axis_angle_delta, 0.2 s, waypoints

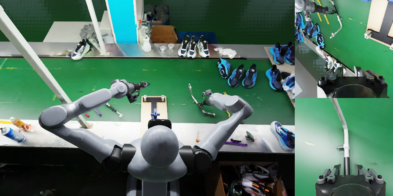R 591 -412 18, 39 13 -91, 40 -92 4, 37. L 516 61 397, 59 -53 -61, -4 73 -68, 28. Camera -192 33 1330, 54 2 -84, 3 -100 -1

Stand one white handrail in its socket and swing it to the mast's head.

right position: 0.6 0.5 -1.8; rotation: 0.77 0.64 -0.01 0.3; gripper: 3.8
left position: 0.0 0.0 0.0; rotation: -0.03 0.36 -0.93 0.1; gripper: 2.8
